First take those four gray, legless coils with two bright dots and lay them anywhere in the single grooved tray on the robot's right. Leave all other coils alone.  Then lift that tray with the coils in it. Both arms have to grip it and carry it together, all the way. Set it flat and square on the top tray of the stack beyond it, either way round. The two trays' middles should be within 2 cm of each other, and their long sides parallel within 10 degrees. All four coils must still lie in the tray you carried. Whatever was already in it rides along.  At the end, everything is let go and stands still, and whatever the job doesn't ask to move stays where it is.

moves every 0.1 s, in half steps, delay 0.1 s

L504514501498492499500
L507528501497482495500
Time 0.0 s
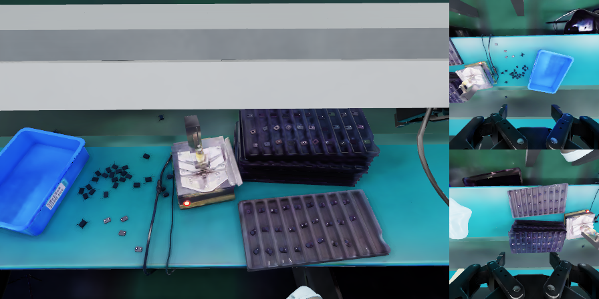C554 R578586327501589546400501502087 L394585327502588548400501502088

L520568501493458489488
L530602501490438484488
L544644503487412479477
L553678505483390473477
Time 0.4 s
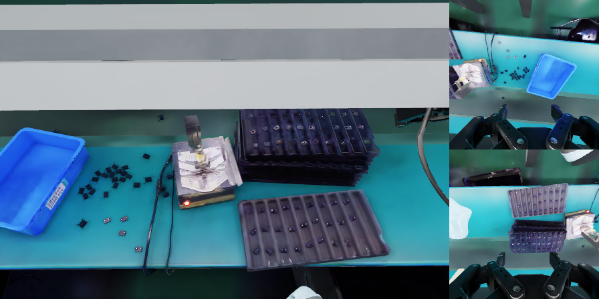C554 R578586327501589546400501502087 L396592327499589546401505487082

L561702504480370468476
L564718504477356465477
L566726502475344464475
L568734502475334461476
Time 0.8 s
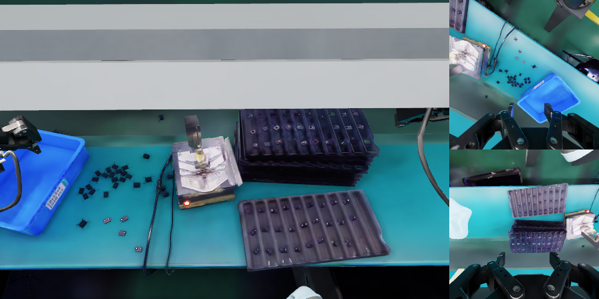C554 R578586327501589546400501502087 L404617328489594533424514436054

L565742500474330460475
L564748498472328459477
L557754498472336461487
L549756497474344463488
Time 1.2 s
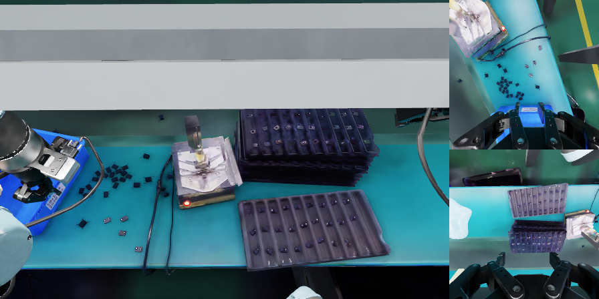C554 R578586327501589546400501502087 L411640328488598518473514405035

L537734497479368469500
L525710495482390475500
L514668496487422481500
L507634495492448488500
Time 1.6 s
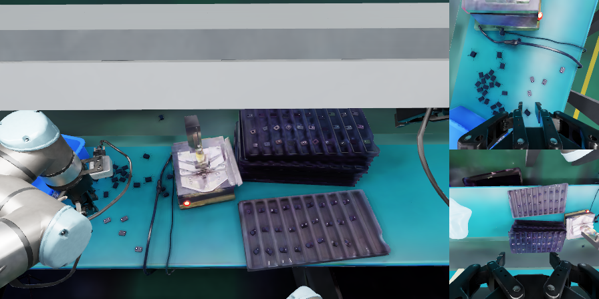C554 R578586327501589546400501502087 L416671329497600503535504407029

L503596497494470492500
L500570497495484496500
L500546497498492499500
L500528497
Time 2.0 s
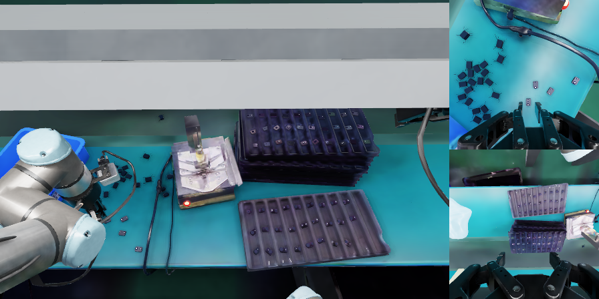C554 R578586327501589546400501502087 L417682328500600500546500411029

L498516499
L498508499
hold
hold
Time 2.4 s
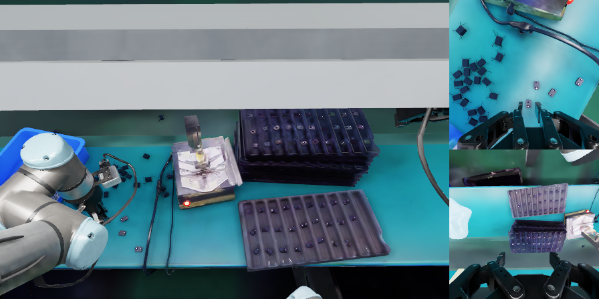C554 R578586327501589546400501502087 L416685328500600500547500412029

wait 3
L502508501500504500500
L504518501500508500500
L504522501500508500500
L503524500
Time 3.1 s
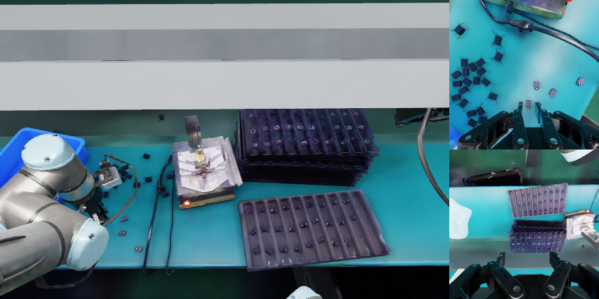C554 R578586327501589546400501502087 L417686328500600500546500411029

L502520501
L500514500
L500510500
L500504500
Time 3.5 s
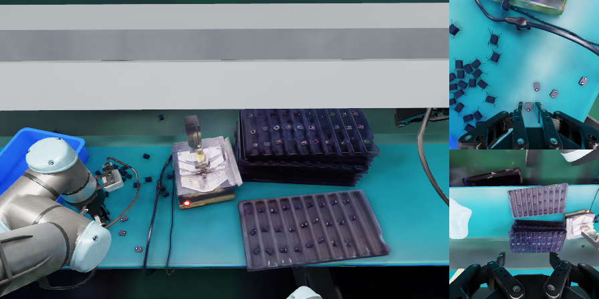C554 R578586327501589546400501502087 L417688328500600500545500410029

hold
hold
hold
L500500500500500500471
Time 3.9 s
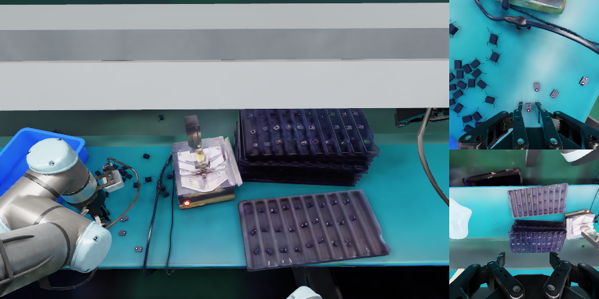C554 R578586327501589546400501502087 L417688328500600500544500410029

L500500500500500500471
L500500500500500500471
hold
L500500500500500500485
